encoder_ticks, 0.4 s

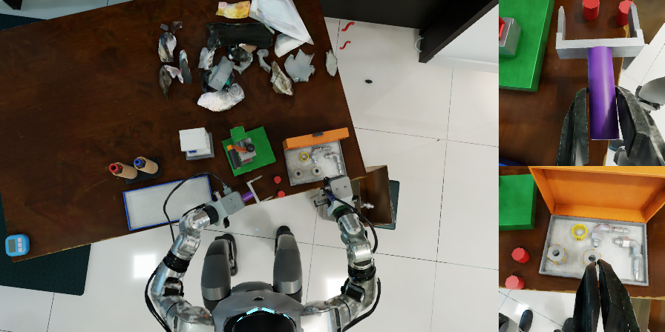R joints -12 -43 -18 -28 48 69 3, 319 -211 126, 79 20 -58, 23 -97 -1, 0. L joints -22 30 -21 -14 -7 41 -47, 279 30 60, 33 -71 -62, -91 -42 0, 20. Camera 261 5 1189, 10 -1 -99, -5 -100 0
1912,1554,1842,1732,2591,2834,2087,0,1795,2392,1814,1892,1966,2518,1517,20

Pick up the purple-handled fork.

1912,1554,1842,1732,2591,2834,2087,0,1795,2393,1816,1873,1961,2538,1520,0
